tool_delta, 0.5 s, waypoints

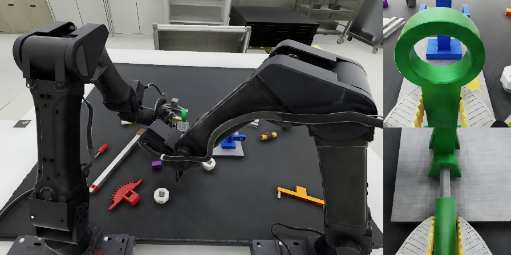R -10 484 437, 1 70 71, 100 -1 0, 14. L -13 431 511, 97 26 0, 0 0 -100, 22. Camera 522, 2 65 76, 100 -4 0

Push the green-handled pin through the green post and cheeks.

R512499510500501500486 L500500500500500500478
